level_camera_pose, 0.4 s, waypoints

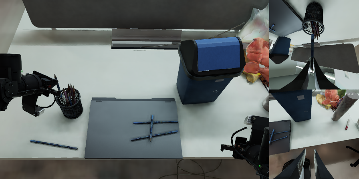R 349 657 266, 13 74 65, 98 -1 -19, 24. L -250 633 467, 39 68 62, -88 7 48, 7. Camera 856, 2 82 57, 100 -3 0
R587664317513574565598499481024 L438658367539568562412507548007

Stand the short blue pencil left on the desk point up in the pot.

R587664316513574565598499481024 L438672367540568562413507548000
